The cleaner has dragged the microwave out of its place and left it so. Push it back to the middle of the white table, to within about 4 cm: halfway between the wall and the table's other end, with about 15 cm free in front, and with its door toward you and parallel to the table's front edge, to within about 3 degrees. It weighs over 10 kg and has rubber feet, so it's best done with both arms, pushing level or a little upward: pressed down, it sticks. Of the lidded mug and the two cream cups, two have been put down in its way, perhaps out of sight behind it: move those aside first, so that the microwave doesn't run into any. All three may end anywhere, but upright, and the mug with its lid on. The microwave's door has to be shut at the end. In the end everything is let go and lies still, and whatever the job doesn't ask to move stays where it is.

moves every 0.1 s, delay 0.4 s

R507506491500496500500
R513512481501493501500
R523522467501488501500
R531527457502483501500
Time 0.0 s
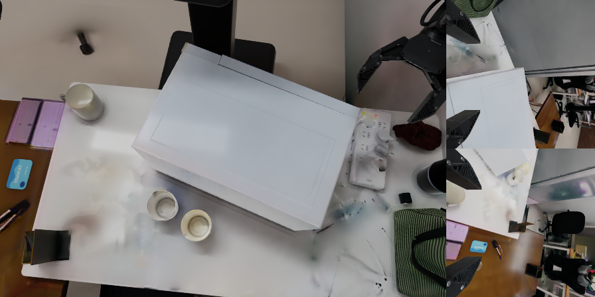C574 R367641350516557419402498480108e399650450 L576643305454558433419502558108e594639417

R536532453502481501500
R537533451502480501500
R538534451503480501500
R537533450503480502500
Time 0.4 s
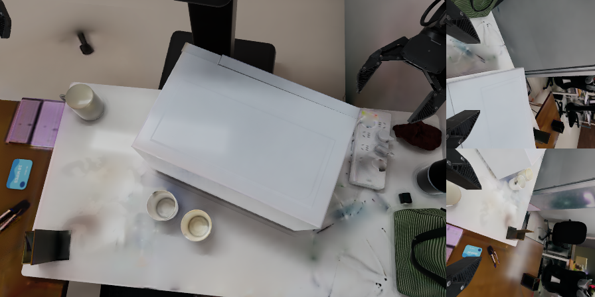C574 R373647340525558422405497468108e396650447 L576643305454558433419502558108e594639417

R537533450502480501500
R536534450502480501500
R537534452502480502500
R537532453502481502500
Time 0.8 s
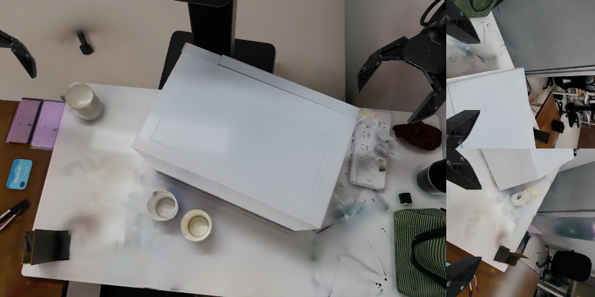C574 R389662317545561435420496440108e384648434 L576643305454558433419502558108e594639417

R541532455502481502500
R544532458502480502500
R548531462502479502500
R552530464502480502500
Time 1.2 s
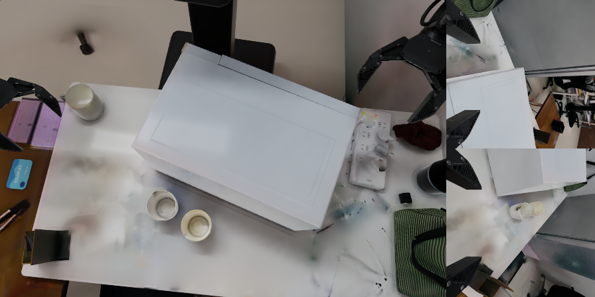C574 R402674300559563450437496422108e375646417 L576643305454558433419502558108e594639417

R556530468501480502500
R558529472501480501500
R555528476502482501500
R554527478502483502500
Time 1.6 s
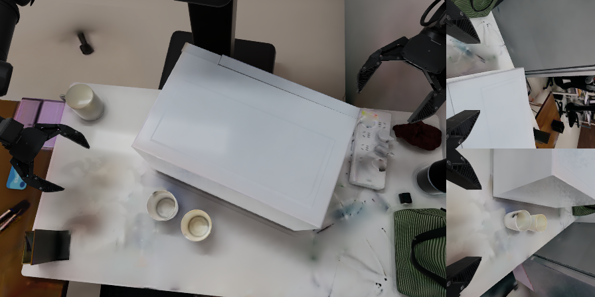C574 R422690283569567473465498406108e379647389 L576643305454558433419502558108e594639417

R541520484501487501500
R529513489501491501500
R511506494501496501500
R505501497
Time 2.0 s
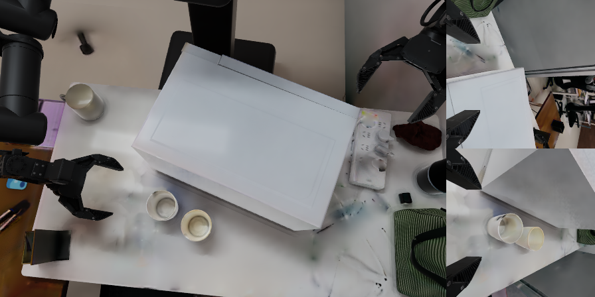C574 R441701274572569491489499401108e391648369 L576643305454558433419502558108e594639417

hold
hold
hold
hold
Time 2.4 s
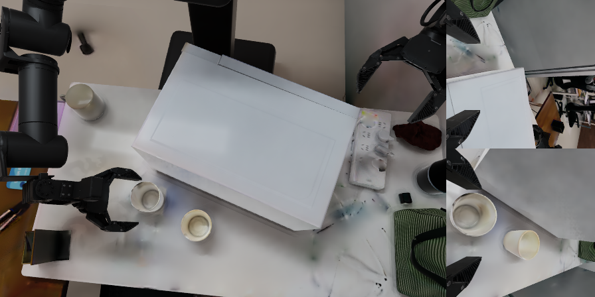C574 R451705270572569500499500400108e401645357 L576643305454558433419502558108e594639417

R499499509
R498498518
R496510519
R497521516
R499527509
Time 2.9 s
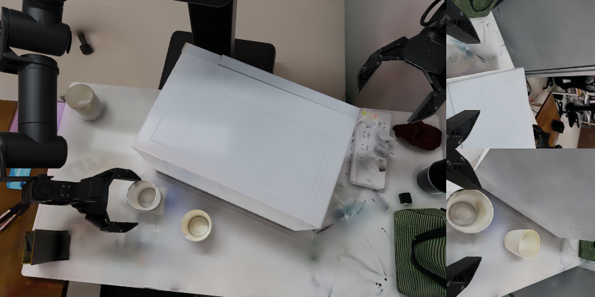C574 R451705271572569500500500400108e401646358 L576643305454558433419502558108e594639417

R499530503
R501526501
R501520500
R500510499500500500460
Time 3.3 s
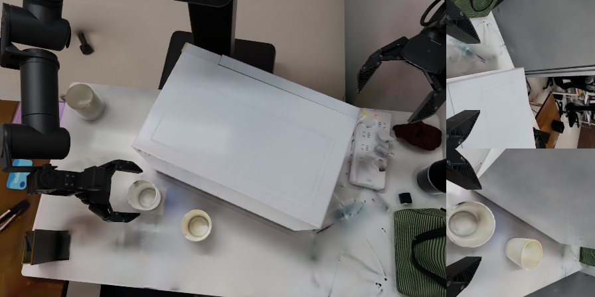C574 R451709277572569500500500400108e399649363 L576643305454558433419502558108e594639417

R500503499500500500460
R500500499499501500460
R500500499500501500472
R499500500500500500482
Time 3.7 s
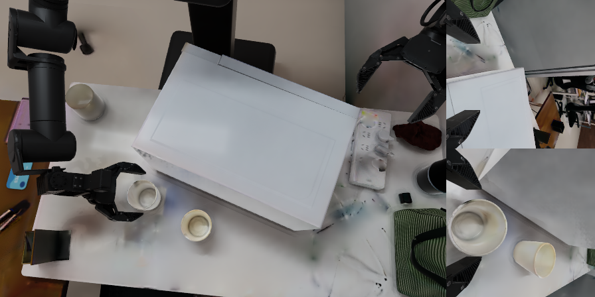C574 R451718277572569500500500400106e402650361 L576643305454558433419502558108e594639417

R498500500500500500482
R499500500500500500482
hold
hold
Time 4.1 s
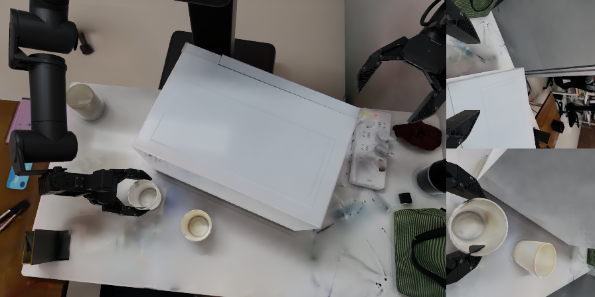C574 R451719277572569500500500400079e402650361 L576643305454558433419502558108e594639417

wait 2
R498488501
R496476502
R475475511499504500490
R456482522499508500490
R440495532500509500490
R440499534500509500490
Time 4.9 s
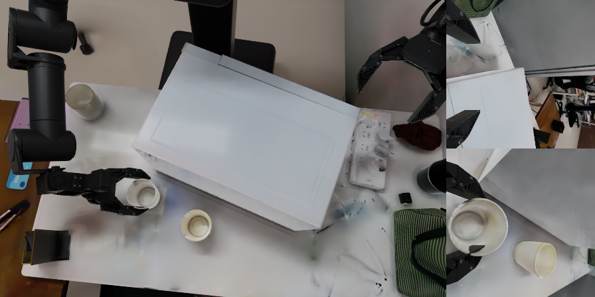C574 R450716278572570500500501400079e400650364 L576643305454558433419502558108e594639417

R443502531500509500490
R448504529500509500490
R464511520500506500490
R479517512500503500490
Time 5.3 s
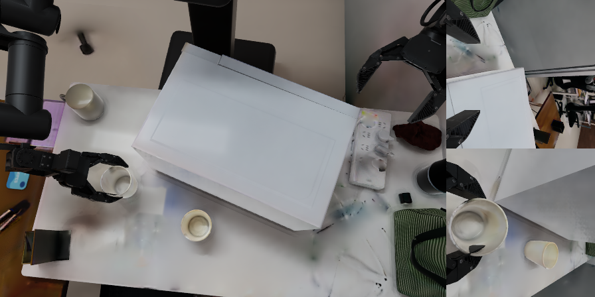C574 R429710288571570491488500401079e387651380 L576643305454558433419502558108e594639417

R492519505
R497520501
R502511499
R502502498
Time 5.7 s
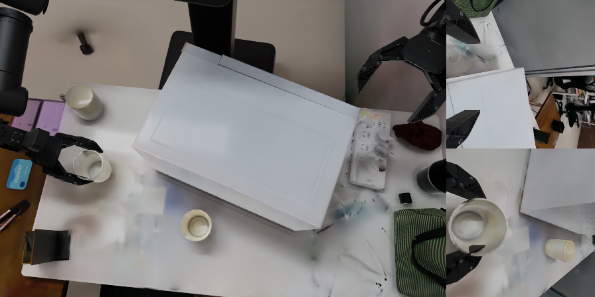C574 R414713296570570486480500402079e381651391 L576643305454558433419502558108e594639417

hold
hold
hold
hold
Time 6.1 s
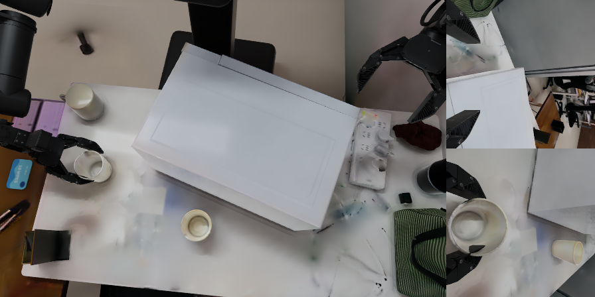C574 R413719297570570485479500402079e382652390 L576643305454558433419502558108e594639417

R501500500500500500529
R501500500500500500529
R501500500500500500526
R501500500500500500512
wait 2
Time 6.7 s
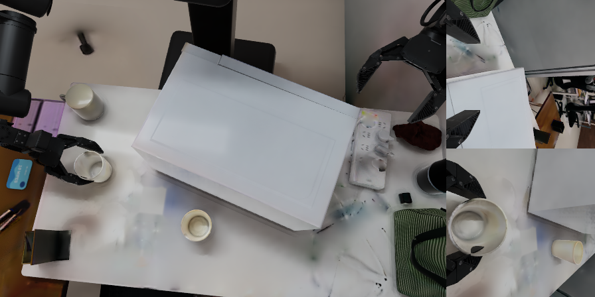C574 R413719297570570485479500402096e382652390 L576643305454558433419502558108e594639417

hold
hold
R499488500
R499476501
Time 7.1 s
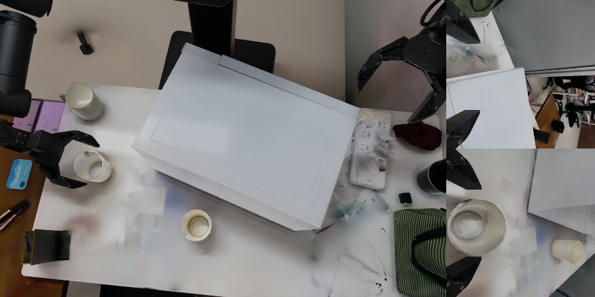C574 R413719297570570485479500402108e382652390 L576643305454558433419502558108e594639417

R497456498
R498443496
R515455475498501498500
R531475456497501495500
R545490450498501493500
R546496449498502494500
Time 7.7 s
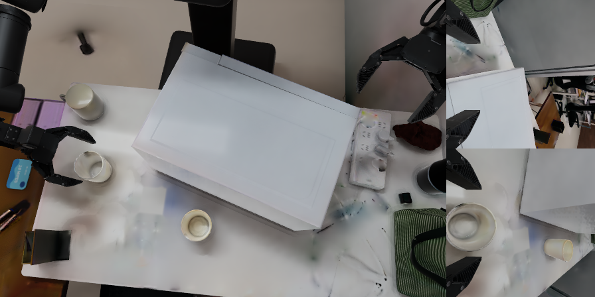C574 R413704296571569485479501402108e381650390 L576643305454558433419502558108e594639417

R553501456498502494500
R558504463498501494500
R562509472499501494500
R563510478499501494500
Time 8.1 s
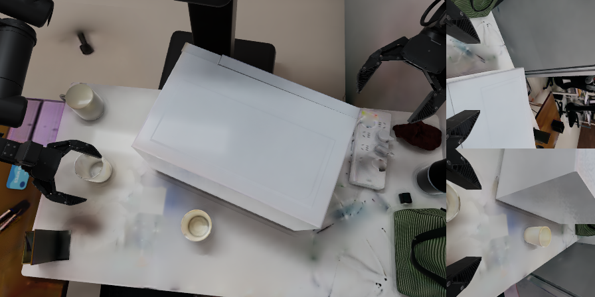C574 R428698278575564481476500403108e388652379 L576643305454558433419502558108e594639417

R561512483499501494500
R559512486499501495500
R544509490499501496500
R531505493499500497500e510496490
